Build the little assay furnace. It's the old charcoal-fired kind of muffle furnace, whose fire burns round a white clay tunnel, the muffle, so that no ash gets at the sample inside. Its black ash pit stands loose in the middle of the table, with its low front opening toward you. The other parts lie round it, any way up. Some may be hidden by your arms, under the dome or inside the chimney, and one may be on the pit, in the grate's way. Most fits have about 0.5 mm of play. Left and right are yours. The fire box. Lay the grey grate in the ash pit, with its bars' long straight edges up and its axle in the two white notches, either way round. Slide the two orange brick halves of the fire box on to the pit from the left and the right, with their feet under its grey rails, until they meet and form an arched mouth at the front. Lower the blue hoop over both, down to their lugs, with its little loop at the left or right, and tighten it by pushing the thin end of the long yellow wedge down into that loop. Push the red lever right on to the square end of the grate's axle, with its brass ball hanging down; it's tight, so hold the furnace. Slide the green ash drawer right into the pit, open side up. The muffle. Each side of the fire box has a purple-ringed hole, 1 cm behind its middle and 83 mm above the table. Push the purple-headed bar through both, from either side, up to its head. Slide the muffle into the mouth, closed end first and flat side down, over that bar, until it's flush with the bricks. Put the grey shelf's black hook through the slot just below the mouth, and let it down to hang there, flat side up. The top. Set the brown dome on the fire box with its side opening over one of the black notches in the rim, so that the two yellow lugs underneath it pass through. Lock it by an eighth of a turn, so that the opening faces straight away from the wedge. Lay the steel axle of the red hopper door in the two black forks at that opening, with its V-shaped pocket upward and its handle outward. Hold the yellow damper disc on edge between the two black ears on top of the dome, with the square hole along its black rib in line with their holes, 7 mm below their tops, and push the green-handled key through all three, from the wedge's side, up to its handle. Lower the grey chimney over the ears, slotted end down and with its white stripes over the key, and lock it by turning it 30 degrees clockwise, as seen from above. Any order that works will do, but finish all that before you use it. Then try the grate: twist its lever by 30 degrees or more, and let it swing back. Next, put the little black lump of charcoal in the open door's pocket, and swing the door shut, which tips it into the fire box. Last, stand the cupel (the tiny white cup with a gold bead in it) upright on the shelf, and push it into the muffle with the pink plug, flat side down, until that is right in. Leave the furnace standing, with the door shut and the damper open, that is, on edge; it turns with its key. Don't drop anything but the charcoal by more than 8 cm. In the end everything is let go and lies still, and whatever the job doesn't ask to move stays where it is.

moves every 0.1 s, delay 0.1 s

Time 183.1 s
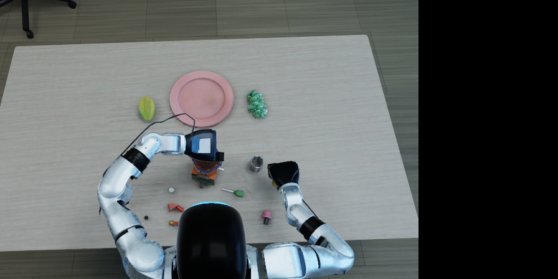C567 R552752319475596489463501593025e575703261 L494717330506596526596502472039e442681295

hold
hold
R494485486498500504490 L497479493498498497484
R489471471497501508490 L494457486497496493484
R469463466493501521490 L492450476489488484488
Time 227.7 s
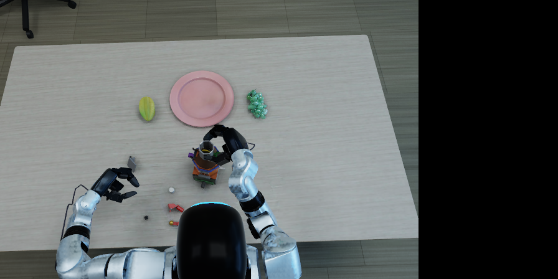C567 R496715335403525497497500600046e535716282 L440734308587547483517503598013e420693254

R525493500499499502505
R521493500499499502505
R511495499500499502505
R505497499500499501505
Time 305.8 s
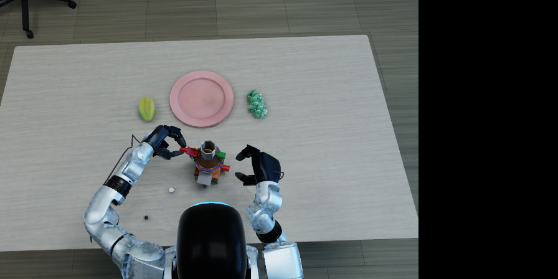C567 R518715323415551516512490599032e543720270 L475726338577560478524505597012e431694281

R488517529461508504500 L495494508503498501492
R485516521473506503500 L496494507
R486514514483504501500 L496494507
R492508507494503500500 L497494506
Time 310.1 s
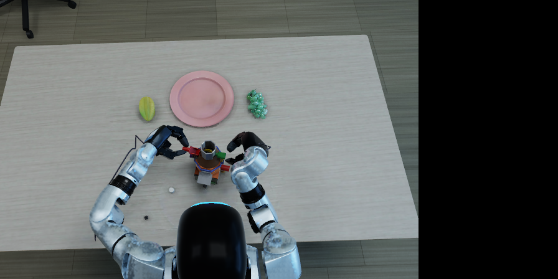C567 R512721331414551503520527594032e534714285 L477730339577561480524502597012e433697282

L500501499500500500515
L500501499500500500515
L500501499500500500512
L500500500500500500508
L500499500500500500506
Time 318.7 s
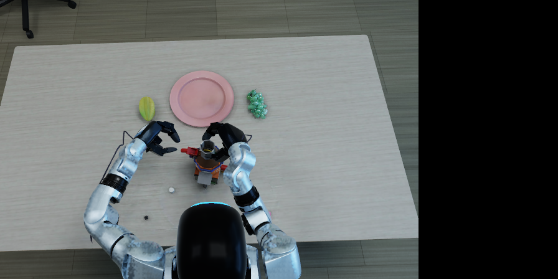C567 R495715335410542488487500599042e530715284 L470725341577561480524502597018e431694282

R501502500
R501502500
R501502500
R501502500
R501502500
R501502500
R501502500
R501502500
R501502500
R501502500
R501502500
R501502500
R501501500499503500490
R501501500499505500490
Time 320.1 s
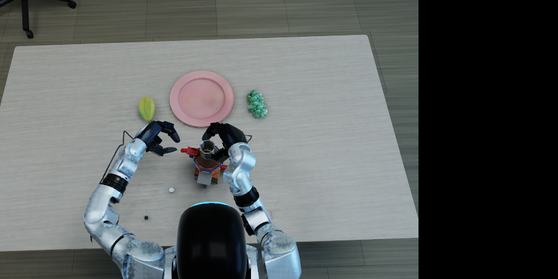C567 R495715335410542488487500599042e530715283 L470725341577561480524502597018e431694282

R501501500499508500490
R501501500499508500490
R501501500500506500490
hold
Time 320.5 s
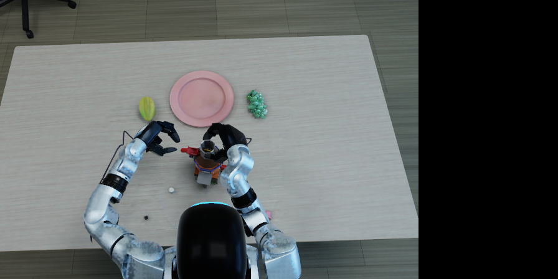C567 R495715335409542496495501600042e528715283 L470725341577561480524502597018e431694282

hold
hold
hold
R501501500499500499516
R500501500499500499516
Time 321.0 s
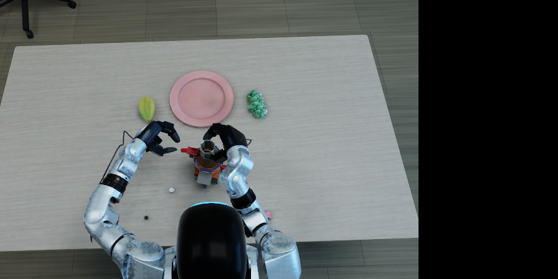C567 R495715335409542497496500600042e528715282 L470725341577561480524502597018e431694282

R500500499499500500514
R499499499500499500509
R498497500501499500507
R498497500501499500506
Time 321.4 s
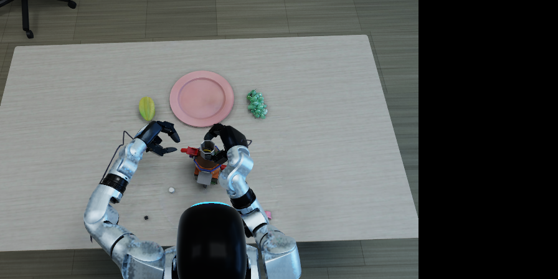C567 R496716335409542497497502600047e528715282 L470725341577561480524502597018e431694282

R499497500501499500506
R499497500501499500506
R508493501501499500505
R517490501501500500505
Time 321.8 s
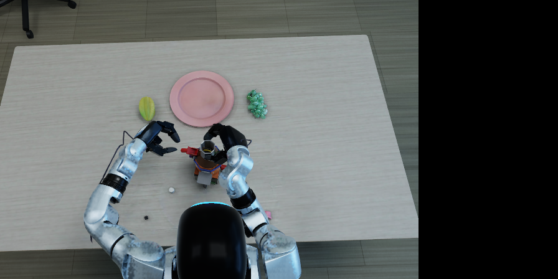C567 R496716335409542495496502600048e529715283 L470725341577561480524502597018e431694282

R521490501500500500505
R519490500500501501505
R511494500500501501505
R506496501500501501505
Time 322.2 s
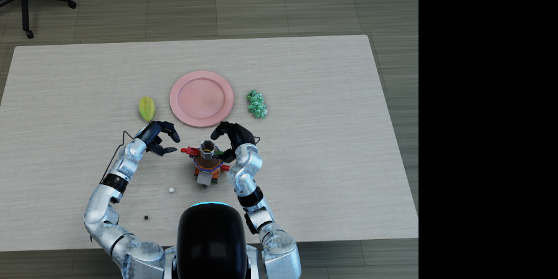C567 R502712335410543496495501600048e533714284 L470725341577561480524502597018e431694282

R502499501500501501505
R502499501500501501505
R502500501500501501505
R502500501500501501505
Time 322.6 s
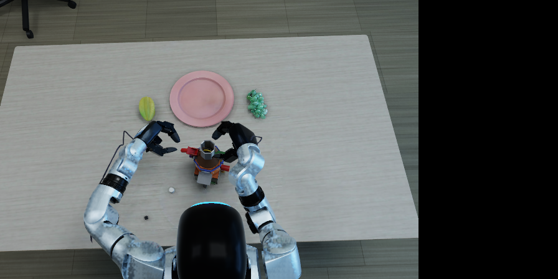C567 R502712335409542496496501600048e533714284 L470725341577561480524502597018e431694282

R501501500499500501505
R500501500499500500505
R500501499499500500505
R500501500500500500505
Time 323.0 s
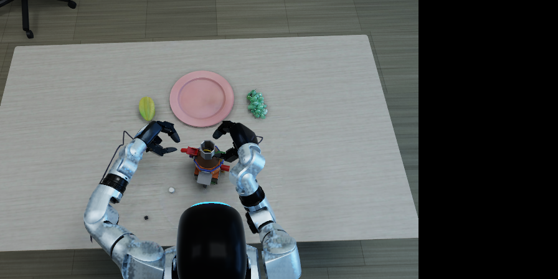C567 R502712335409542496496501600048e534715284 L470725341577561480524502597018e430693281

R520507496503501494481 L484497490504507505507
R539513493506502488481 L468495480509513510507
R546530488513502486486 L462504465516522517507
R539543486518501487493 L469512456519528519506
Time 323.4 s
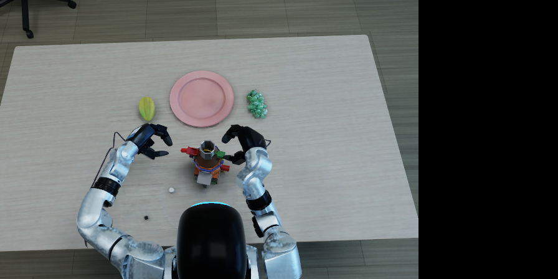C567 R515722332416554502499495600035e540719273 L459726333564573476538496592020e425690275

R526555486522503494500 L476520449521532521505
R518556491526506499500 L479524447522532521505
R503556497524510506500 L481531445521533521505
R493556501520512509500 L482534444520533521505
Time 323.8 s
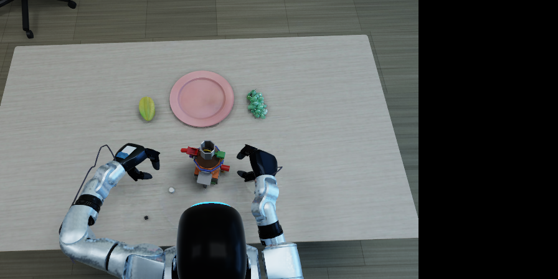C567 R522741328419555520506473596034e542724257 L451734317537590478566490574020e421687267

R487541505513510508500 L483539445520532521505
R485529503506506504500 L483543445520531521505
R491513502502503502500 L486545454517527519505
R494505500 L486545463515522517505
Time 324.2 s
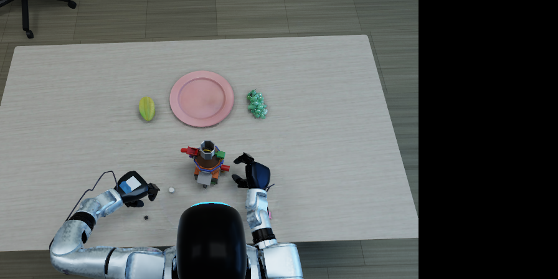C567 R518752330418546535518463591034e539724253 L446748298509599492590496544020e419686260

R496501499 L491537476510514511505
R497500499 L493530483505508506505
R498500499 L494517491501503504505
R498500499 L495510492499501503505
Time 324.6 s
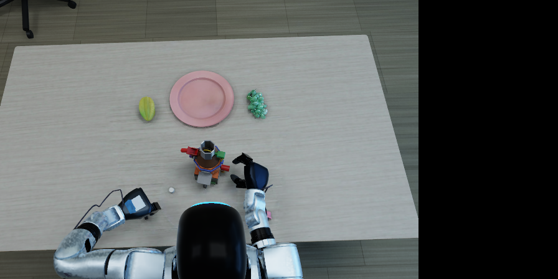C567 R517752330418546534517462591034e538724254 L445758293499600502595500532020e419690257

R499501499 L497504494498500501505
L498504494498500501505
L498504494498500500505
L499503494498500500505
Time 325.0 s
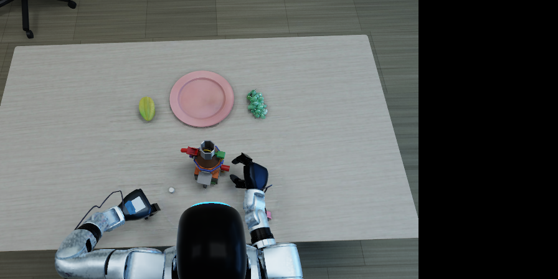C567 R517752330418545534517462591034e538724254 L444758293498600502595501531020e419690257

L499503495498499500505
L499502496
L500501497
hold
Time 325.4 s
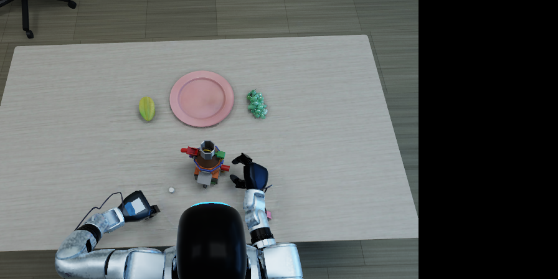C567 R517752330418545534517462591034e538724254 L444759292498600501595501531020e419691257

hold
hold
hold
R493504502 L500509500
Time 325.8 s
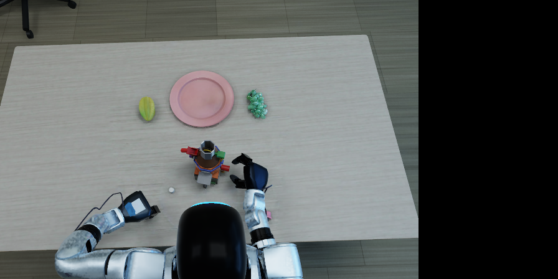C567 R517752330418546534517462591034e538724254 L444759291498600500595501532020e420692257

R487508505 L500518500
R485508506 L499521500
R487506506 L497519499
R492504504500499498468 L497511499500501501478
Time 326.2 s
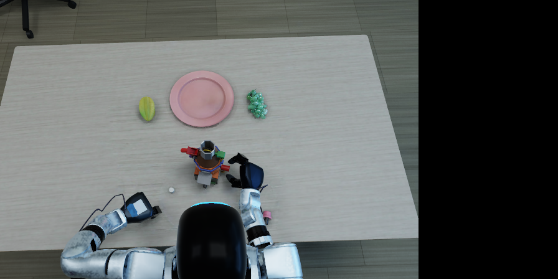C567 R513755331418545535518463591034e536724256 L445765292499600501594501533020e421695258

R495501502500499499468 L498505499500501501478
R498499501501499499478 L499501500500502501486
R498499501501499499484 L500500500500502500495
R498499501501499499484 L500500500500501500495
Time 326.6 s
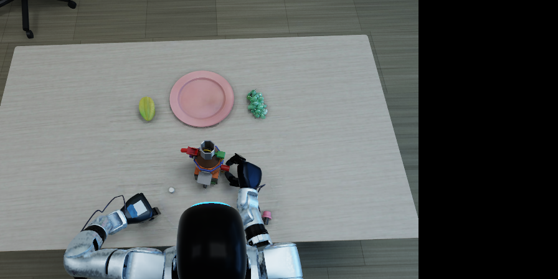C567 R513756331418545534518463591019e536724257 L444766291498600500594502533009e422697258

R498499501500499499484 L501500500500501500495
R499499501
hold
hold
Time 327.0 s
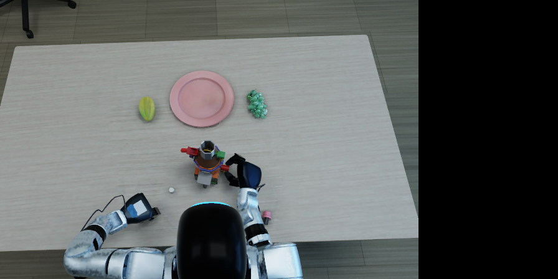C567 R512756331418546534517463591019e536724257 L444766291498600500595502532009e422697258

hold
R499499501494500502490
R499499501488500503490
R500499500484500504490 L500492500
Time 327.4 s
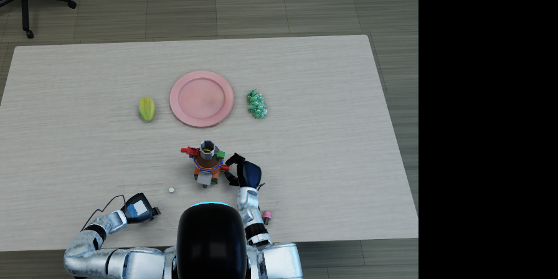C567 R512756332417547531517469594019e535724258 L444766291498600501595502532009e421696258

R500499500483500504490 L500484500
R500499500483501504490 L500471500
R500499500483501504490 L501463502
R500499500483501504490 L502467503
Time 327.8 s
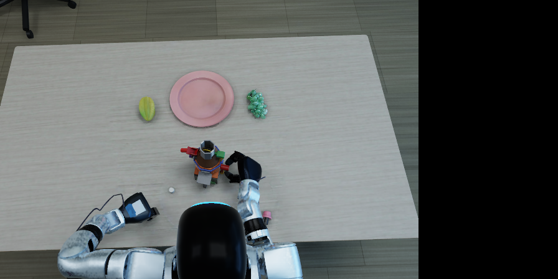C567 R512755332416549521518489598019e534724261 L443758290496600499595504530009e420691257

R500500500482500504490 L505476504502498498495
R500500500482500504490 L504488503
R500500500482500504490 L501495503
R501500499483500504490 L499498503
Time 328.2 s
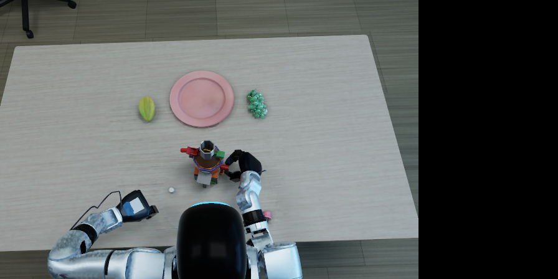C567 R512755332413549510518511598019e534723267 L445753291498600500595502531009e418685256

R501500499482500504490 L498499502
R501501500482500503490 L498499502
R501501500482501503490 L498499502
R501501499485501503490 L498499501
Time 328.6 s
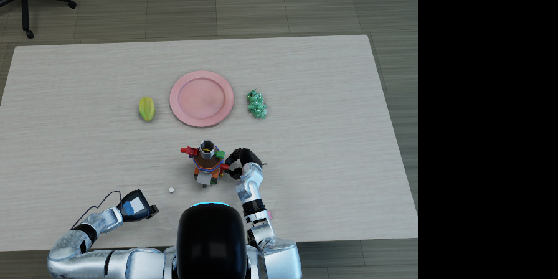C567 R512755332412547500516532593019e534720273 L445752291498600501595501531009e418685256

R501501499487501503490 L498499501
R501501500493501502490
R501501500496501501490
hold
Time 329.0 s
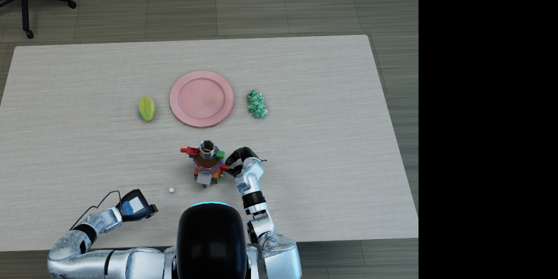C567 R512755332411545495516541590019e534719277 L444752291498600501595501532009e418684256

hold
hold
hold
R500500500500500501515
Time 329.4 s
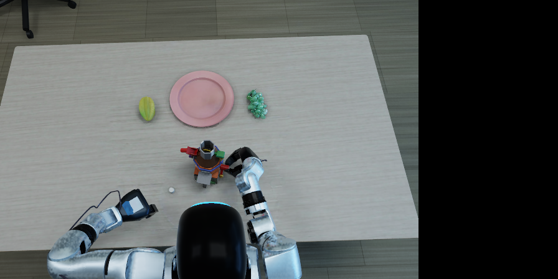C567 R512755332411545495516542589019e534719277 L444752291498600501595501532009e418684256

R500500500500500501515
R500500500500500501513
R500500500500500500508
R501500500500500500507
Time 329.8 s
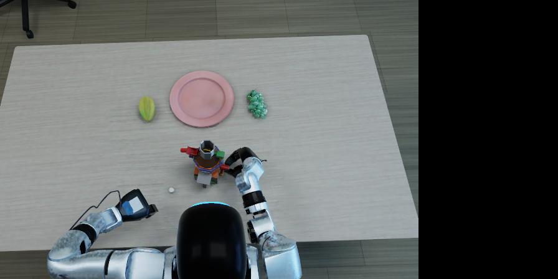C567 R512755331410544495516543589022e534719277 L444752291498600501595501532009e418684256

R501500500500500499506
R500500500500500500506
R500500501500500500506 L508481509504495501495
R501500501500500500506 L516461517509489502495
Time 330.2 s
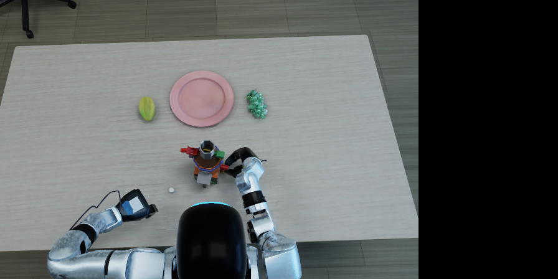C567 R512755331410544495516543589023e534719277 L444751292497600501594502533009e418682256

R500500500500500500505 L530448532513478501495
R500499501501500500505 L542447543515471497495
R509495501501500500505 L547452550509465491495
R518490501501500500505 L546455550503463488495
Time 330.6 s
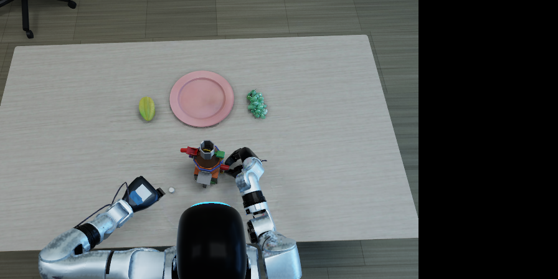C567 R512755332410544495516543589024e535719278 L455734305495599514580495560009e419680258

R521489501500500500505 L545461549492465481495
R518491500500500500505 L542466547485468477495
R511495499500501500505 L538476544476476473495
R506498500500501499505 L536483542472483471495
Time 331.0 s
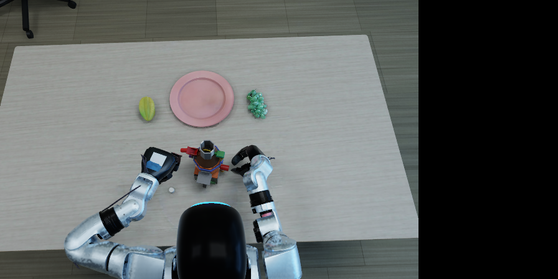C567 R518752332410544494515542589024e538719278 L472721323520598504550486586009e425695270

R502500500500501499505 L531492539471492471495
R502501500499501499505 L529496537472497471495
R502500500500501499505 L520505527480501478494
R502500500500500499505 L514510518488502485494
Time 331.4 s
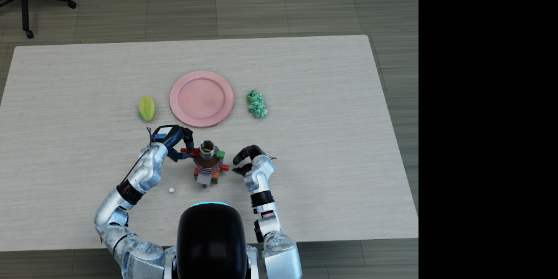C567 R519752332410544495516543589024e539719277 L482721335552582475541503591009e436700282

R502500500500500499505 L507506509497502494494
R501500500500500500505 L506498506501503497494
R501500500500500500505 L505492504503502499494
R500500500500500500505 L506492503503502499494
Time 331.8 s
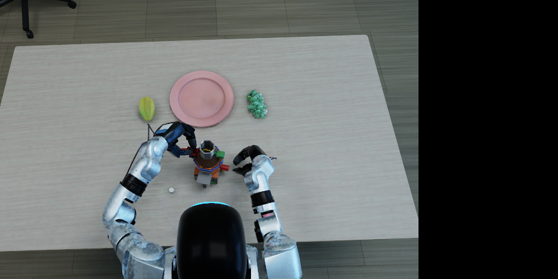C567 R519752332410544495516543589024e539719277 L482725337556577470541506591009e439701284

R500500500500500500505 L506491502503502499494
R500500500500500500505 L506491502503502499494
R500500500500500500505 L504493502503502500494
R500500500500500500505 L503496501
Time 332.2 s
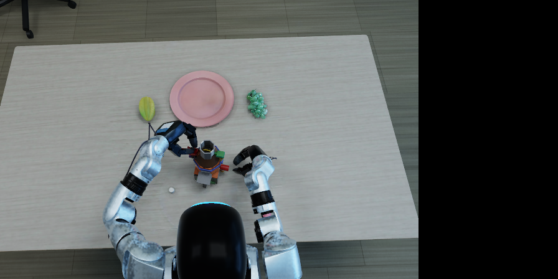C567 R519752332410544495516543589024e539719277 L483723338556577471542504591009e439701285

R500500500500500500505 L501498501
R500500500500500500505
R500500500500500500505
R500500500500500500505
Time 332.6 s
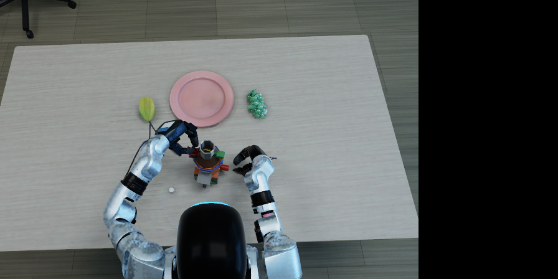C567 R519752332410544495516543589024e539719277 L484722338556578471543503590009e439701285

R500500500500500500505
R500500500500500500505 L500504500
R500500500500500500505 L500509500
R500500500500500500505 L500512500
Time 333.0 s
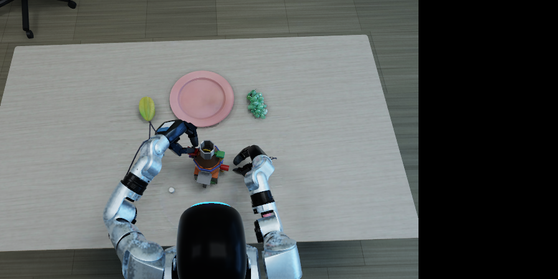C567 R519752332410544495516543589024e539719277 L484723338556578471543502590009e439701285

R500500500500500500505 L499515499
R500500500500500500505 L499512499
R500500500500500500505 L500508499
R500500500500500500505 L500505498
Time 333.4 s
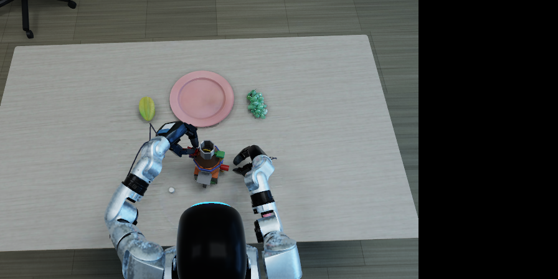C567 R519752332410544495516543589024e539719277 L484726338556578472543502590009e440702285

R500500500500500500505 L500504498
R500500500500500500505 L500503498
R500500500500500500505 L500503498
R500500500500500500505 L500502499
R500500500500500500505
